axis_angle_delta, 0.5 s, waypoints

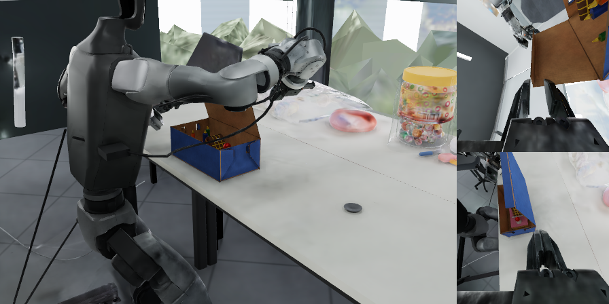R 313 -155 197, 10 73 -67, 99 -15 -2, 0. L 236 123 159, 41 -84 36, 68 1 -74, 21. Camera -351 -951 479, 52 77 -37, 83 -56 -1

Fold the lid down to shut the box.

right position: 0.0 0.0 0.0
left position: 0.2 0.2 0.1; rotation: 0.47 -0.54 0.70 0.6; gripper: 2.6
